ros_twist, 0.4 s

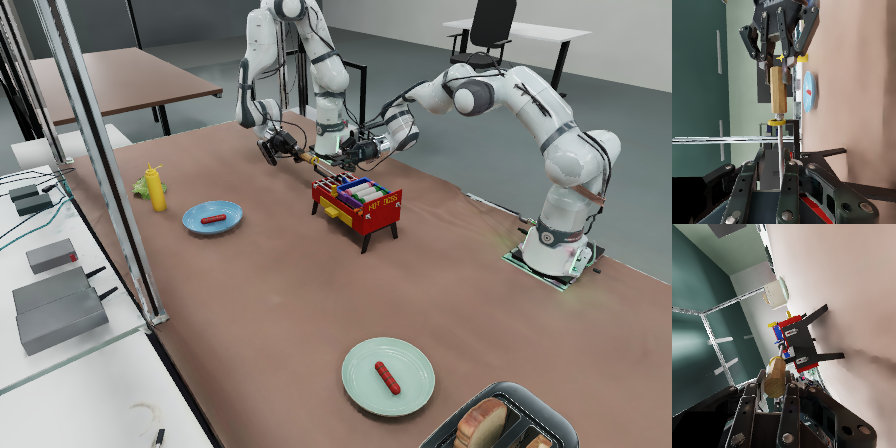R 300 -304 154, 6 100 0, -37 3 -93, 25. L 244 -185 158, 100 -6 0, 0 0 -100, 24. Camera 1126 908 806, -53 -65 -55, -78 63 0

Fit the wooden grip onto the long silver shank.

right_twist: {linear: {x: 0.001, y: 0.002, z: 0.000}, angular: {x: 0.03, y: 0.53, z: -0.01}}
right_gripper: {position: 0.000}
left_twist: {linear: {x: 0.000, y: 0.000, z: 0.000}, angular: {x: 0.00, y: 0.00, z: 0.00}}
left_gripper: {position: 0.024}
